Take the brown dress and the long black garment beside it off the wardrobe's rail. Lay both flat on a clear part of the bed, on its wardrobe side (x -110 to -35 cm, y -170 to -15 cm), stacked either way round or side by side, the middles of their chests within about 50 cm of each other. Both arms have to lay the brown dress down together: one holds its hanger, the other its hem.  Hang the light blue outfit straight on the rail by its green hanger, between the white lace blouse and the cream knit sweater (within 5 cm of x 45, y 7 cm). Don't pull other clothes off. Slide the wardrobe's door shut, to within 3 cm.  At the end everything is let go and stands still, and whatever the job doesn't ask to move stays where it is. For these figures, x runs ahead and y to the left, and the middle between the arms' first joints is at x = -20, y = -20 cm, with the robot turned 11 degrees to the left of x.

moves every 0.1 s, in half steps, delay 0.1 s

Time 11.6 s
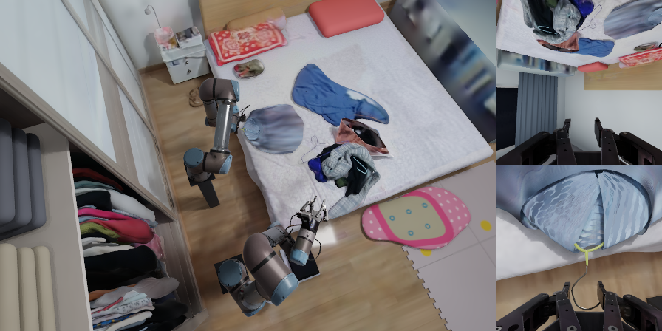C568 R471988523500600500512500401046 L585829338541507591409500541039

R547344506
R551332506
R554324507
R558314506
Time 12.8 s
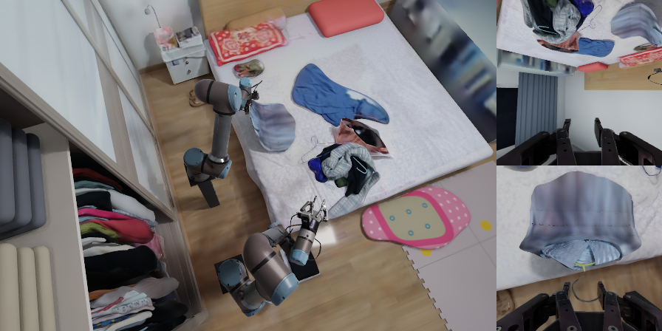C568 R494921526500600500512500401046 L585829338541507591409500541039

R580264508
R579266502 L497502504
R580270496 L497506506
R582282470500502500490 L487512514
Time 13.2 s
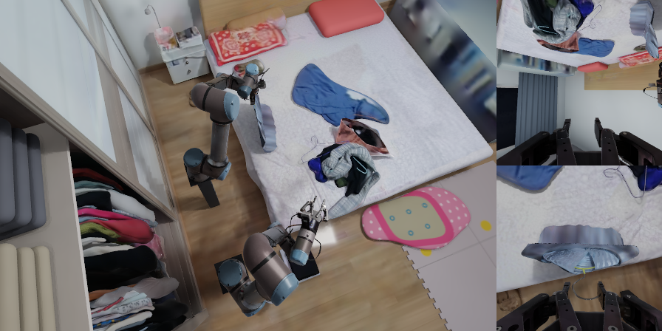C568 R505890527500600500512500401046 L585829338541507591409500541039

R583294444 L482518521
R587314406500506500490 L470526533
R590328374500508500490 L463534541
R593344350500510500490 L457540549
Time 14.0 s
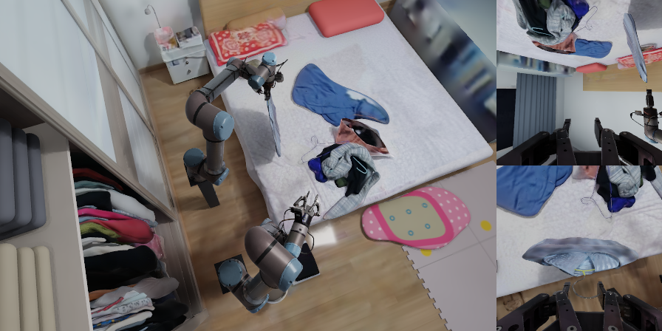C568 R527849500500600499505499400045 L577837348541507591409500541039

R583406300502522508490 L458536544
R579424292502526512490 L468528534
R577438285503530514490 L475522525502500499500
R574450280503532517490 L484514516
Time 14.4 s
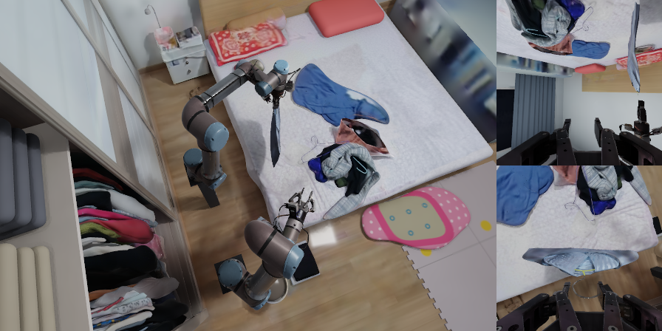C568 R537839475495600500496500400045 L573841353541507591409500541039

R574460276504534519490 L490508510
R573466274504536519490 L494504506
R575472273504536520490 L497502502
R577478276504534520490
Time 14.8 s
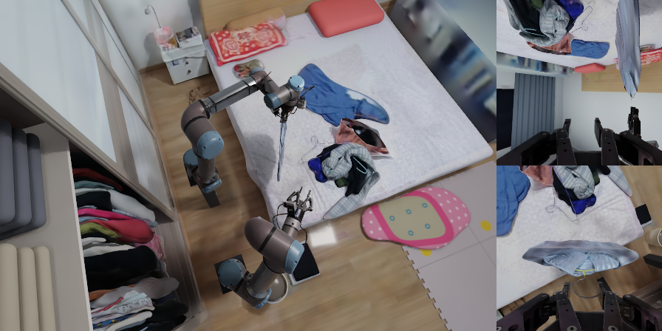C568 R546834448488599502481500402045 L572842354541506591409500541039

R581482279504532520490
R584486281505528518490
R586488285505526518490
R591492289505522518490
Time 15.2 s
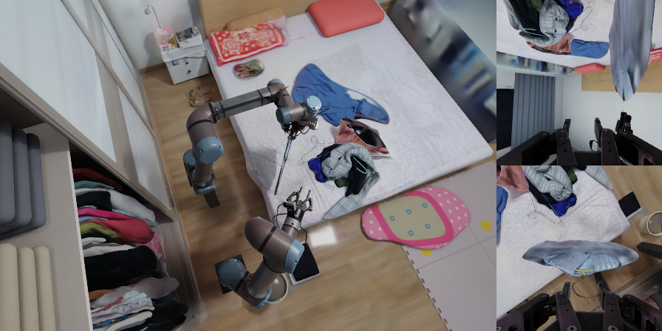C568 R557833422480598506469500405045 L571842354541506591409500541039

R596494293507520517490
R599498299507516517490
R599500303506514515490
R590500324506512515490
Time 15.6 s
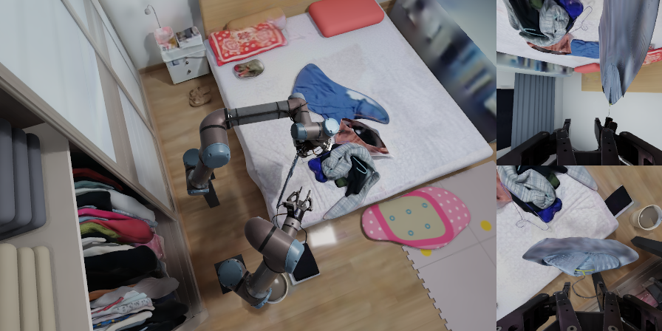C568 R567832400475596510462499408045 L571842354541506591409500541039

R580500343505510513490
R561500379505508509490
R545500408504506507490
R529500441502504503490
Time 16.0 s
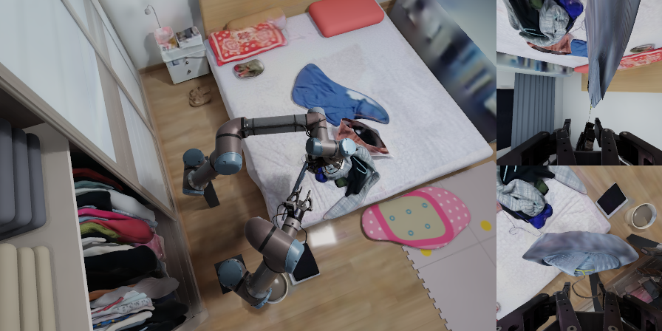C568 R578832379470594513458499409045 L571842354541506591409500541039

R516500466
R508500482
R502500492
hold
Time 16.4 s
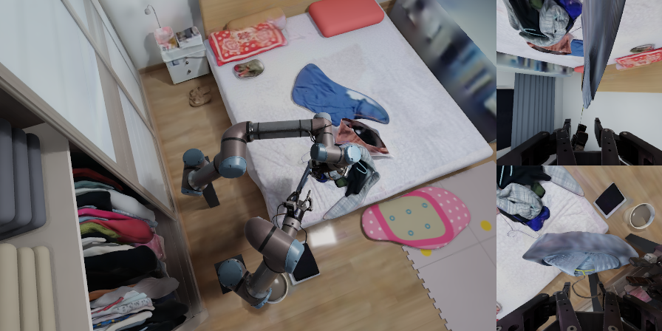C568 R580832376469594514457499410045 L571842354541506591409500541039

hold
hold
hold
hold
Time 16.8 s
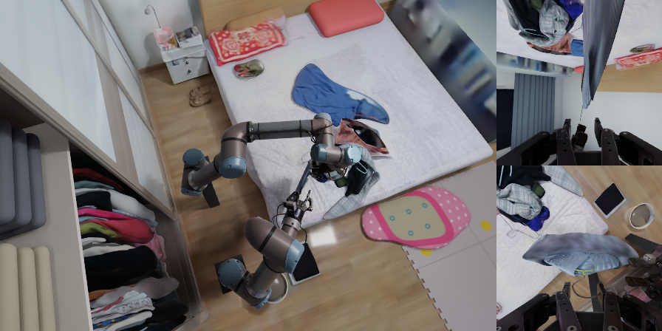C568 R580832375469594514457499410045 L571842354541506591409500541039

L503502505
L504502511
L508508527502500503500
L512512542502500508500
L517518564504500511500
L521522580506500515500
L526524591506500515500
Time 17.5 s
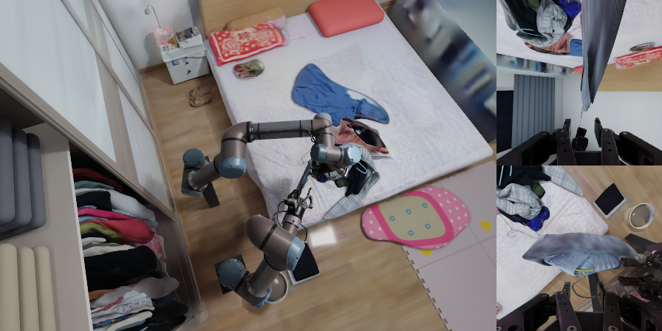C568 R580832375469594514457499410045 L573843359541506591409497541039

L528524596505500513500
L528520592503500510500
L529516585501500506500
L525510570
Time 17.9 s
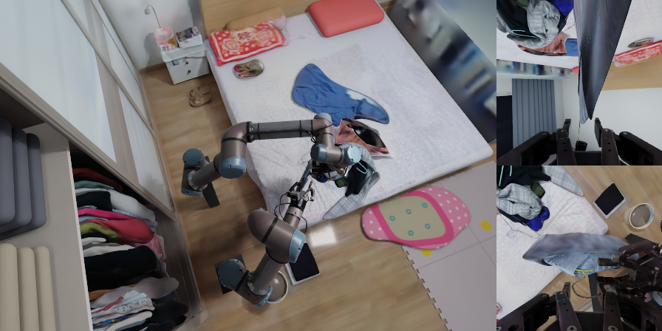C568 R580832375469594514457499410045 L576846369541506591409491541039

L524508560
L518506545
L514504533
L508504523
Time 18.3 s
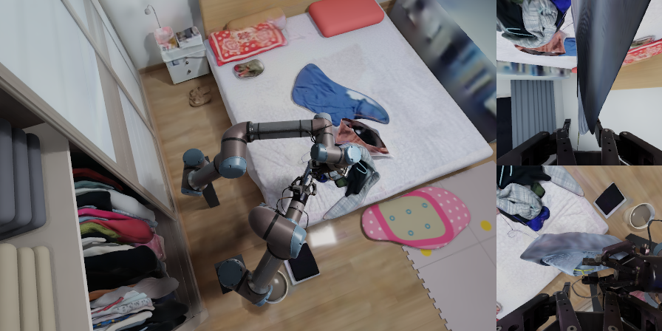C568 R580832375469594514457499410045 L579847377541507591409491541039

L505504513
L502502508
L500502504
L500502504
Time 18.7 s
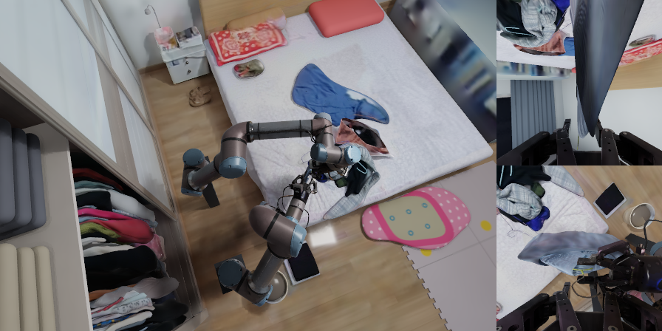C568 R580832375469594514457499410045 L580847379541507591409491541039

hold
hold
L499502503500500500461
L500502500500500500461
L500500500500500500461
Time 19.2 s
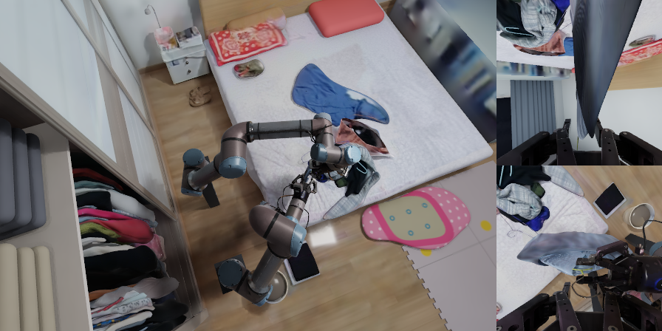C568 R580832375469594514457499410045 L580847379541507591409490541039

hold
L499500498500500500473
L499498498500500500488
L499498498500500500494
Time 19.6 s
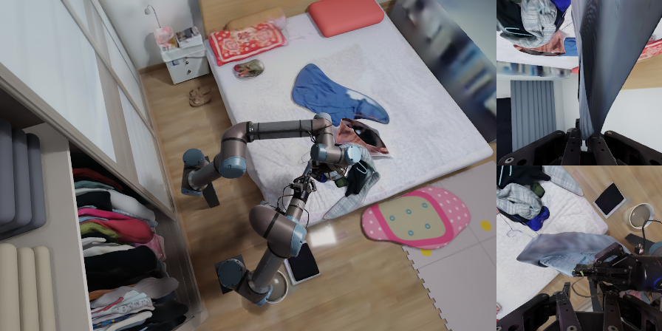C568 R580832375469594514457499410045 L580847379541507591409490541006

L499498498500500500495
L499498498500500500495
hold
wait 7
R501500502500500500516
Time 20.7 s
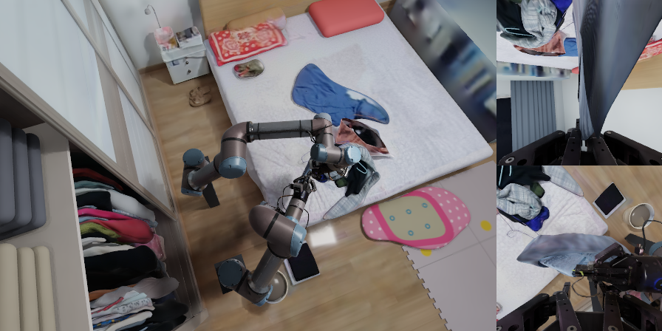C568 R580832375469594514457499410045 L580847379541507591409490541005

R501500502500500500516
R501500502500500500516
R501500502500500500516
R501500502500500500516
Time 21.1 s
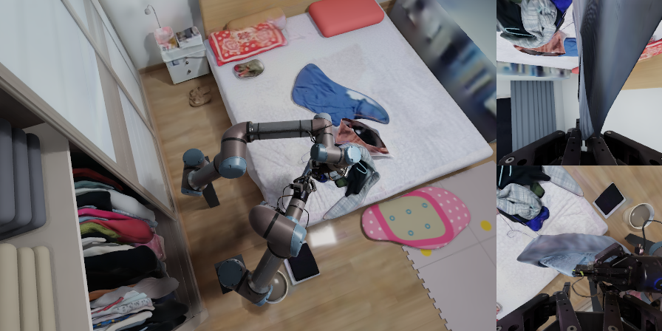C568 R580832375469594514457499410051 L580847379541507591409490541005

hold
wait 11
R490490506
R478480510
R449454524
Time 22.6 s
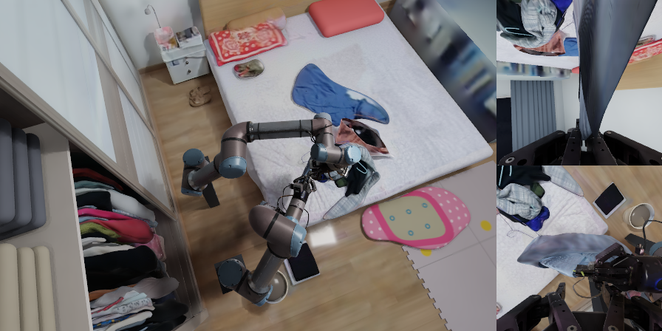C568 R580832375469594514457499410061 L580847379541507591409490541005

R422430537
R418414509501476486500
R422406479503450473500
R422394438501416456500
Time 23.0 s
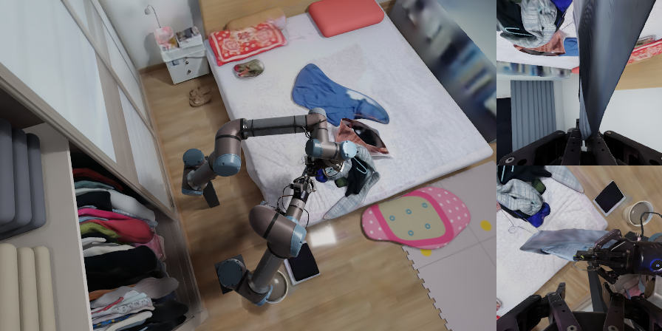C568 R571824378471595513461501408061 L580847379541507591409490541005

R422384409497392445500
R413376388489374442500 L505498493500502500495
R405372379480366440500 L511496483
R391372366467362445494 L527488453500508500495
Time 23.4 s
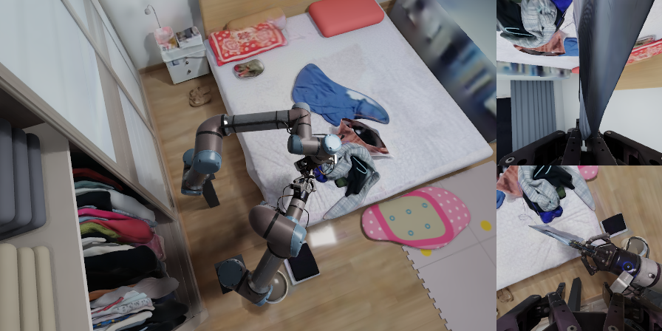C568 R563812369487599504499504400061 L580847379541507591409490541005

R379374357456362449494 L542480427499512498495
R364388333443374463492 L562468390498520497495
R351400310433386471490 L580460360498524497495
R340422291428410485493 L593454334495528496495
